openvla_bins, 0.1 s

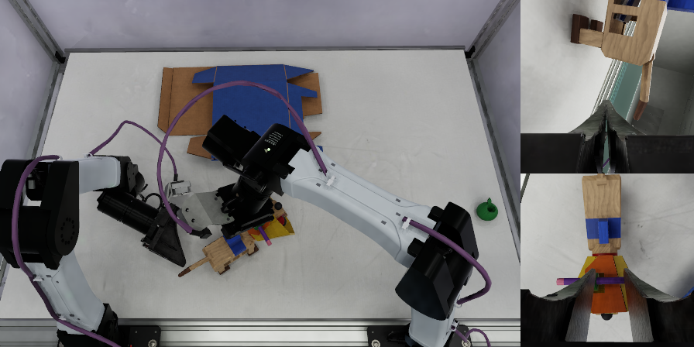R -33 88 746, -39 58 72, -52 -78 34, 31. L -163 175 821, 84 50 22, 35 -18 -92, 0. Camera 869, -1 -42 -91

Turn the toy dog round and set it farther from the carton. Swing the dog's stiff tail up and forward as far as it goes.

127 129 130 129 128 128 92 130 131 127 128 129 128 0
